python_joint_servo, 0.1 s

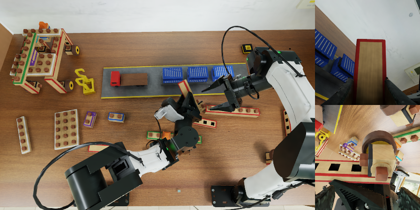R joints -4 105 85 -82 -51 42, 311 -135 188, -8 77 -63, -80 -43 -42, 65. L joints -61 105 41 59 -52 -56, 325 -57 179, 99 -15 -6, -5 -61 79, 31. Camera 60 36 785, 36 1 -93, 0 -100 -1
right.servo_j([-0.065, 1.831, 1.490, -1.427, -0.882, 0.740])
right.gripper.move(0.065)
left.servo_j([-1.067, 1.828, 0.708, 1.028, -0.904, -0.985])
left.gripper.move(0.031)

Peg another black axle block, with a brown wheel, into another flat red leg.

right.servo_j([-0.114, 1.874, 1.530, -1.495, -0.859, 0.655])
left.servo_j([-1.060, 1.783, 0.678, 0.981, -0.889, -0.965])
left.gripper.move(0.000)
